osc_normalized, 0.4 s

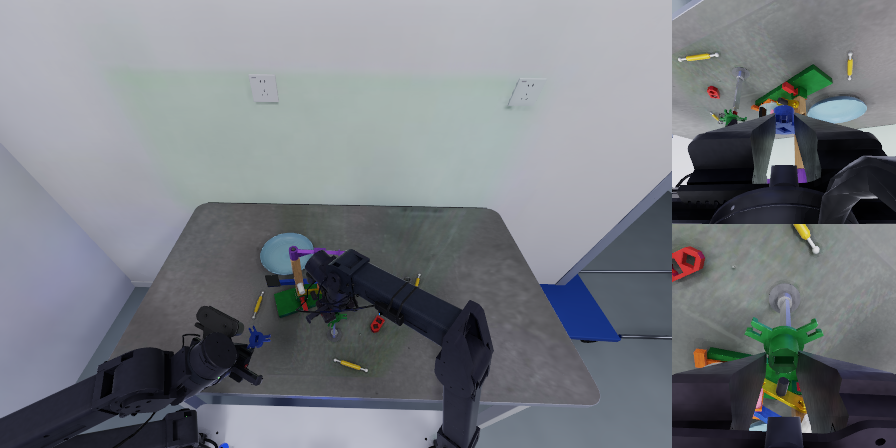R 281 -28 148, 14 9 -99, -57 82 0, 22. L 153 161 219, 57 -29 -77, 44 90 -1, 14. Camera -75 -39 849, 70 1 -71, 2 -100 0

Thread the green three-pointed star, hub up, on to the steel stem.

[0.011, 0.004, -0.013, 0.000, 0.000, 0.000, 1.00, 0.000, 0.000, 0.000, 0.000, 0.000, 0.000, 1.00]
